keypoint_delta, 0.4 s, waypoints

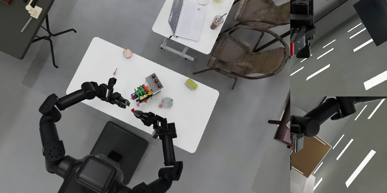R -56 1053 -6, -87 -29 41, 50 -59 64, 4. L -121 1060 46, 83 -28 -48, -48 -80 -36, 37. Camera 1383, 0 100 10, 100 0 0

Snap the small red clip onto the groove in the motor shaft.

R500500500503497503498502497 L531482474513516506503509508
